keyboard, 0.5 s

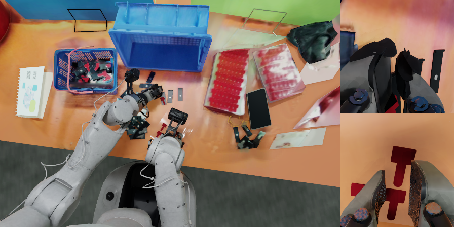R 16 831 47, 12 95 29, 92 0 -38, 19. L -43 830 250, 58 61 55, 68 -73 9, 0. Camera 845, 0 99 17, 100 0 0

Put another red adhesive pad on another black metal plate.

R> d1 f1 x17
